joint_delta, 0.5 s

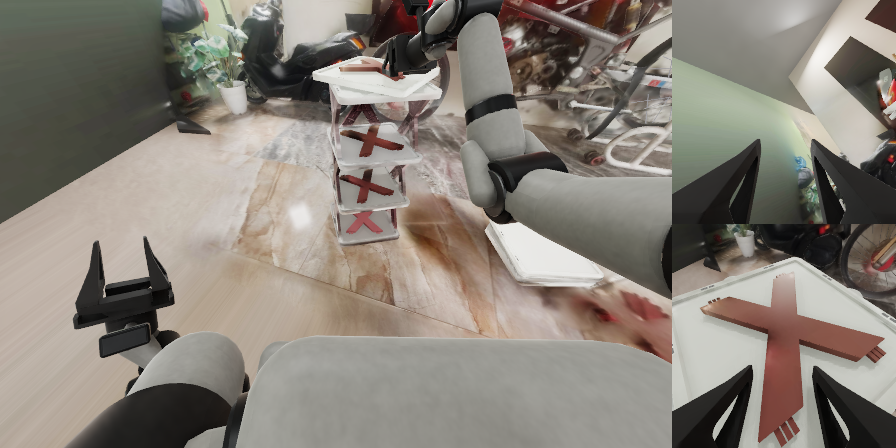R joints -53 -4 2 -83 8 71 -16, 748 -77 601, 82 33 -47, 36 -93 -1, 55. L joints 51 5 47 -136 16 -63 -12, 255 361 488, 57 -4 82, 52 -75 -40, 46. Torso joints 11. Base. Camera 64 58 733, 70 2 -71, 2 -100 -1

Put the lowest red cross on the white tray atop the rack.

R483500500513500502500508 L500500500500500500500501 B500500500
